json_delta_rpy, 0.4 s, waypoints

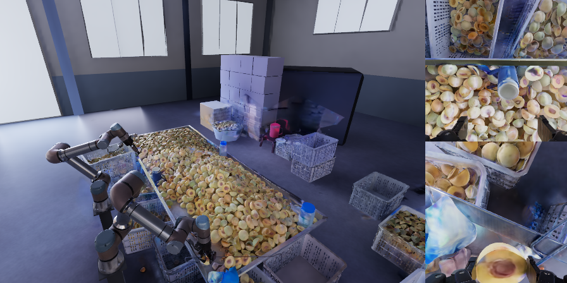R 514 -645 492, 6 -3 -100, -40 91 -5, 64. L 371 369 813, 48 0 -88, -1 100 -1, 88. Camera 106 -1429 1685, 45 79 -41, 87 -50 0

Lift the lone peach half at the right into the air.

{"right": {"position": {"x": -1.9, "y": 10.5, "z": 27.7}, "rotation": {"roll": 1.1, "pitch": 0.0, "yaw": -1.6}}, "left": {"position": {"x": 0.0, "y": 0.0, "z": 0.1}}}
